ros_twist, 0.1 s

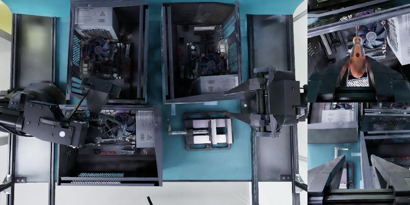R -1 -186 357, 0 71 -70, 100 0 -1, 42. L -51 158 246, 6 0 -100, -25 -97 -1, 22. Camera -19 14 830, 5 -2 -100, -1 -100 2

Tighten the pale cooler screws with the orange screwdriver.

right_twist: {linear: {x: 0.000, y: 0.000, z: 0.000}, angular: {x: 0.00, y: 0.00, z: 0.00}}
right_gripper: {position: 0.042}
left_twist: {linear: {x: -0.002, y: 0.001, z: 0.009}, angular: {x: 0.00, y: 0.00, z: 0.00}}
left_gripper: {position: 0.000}
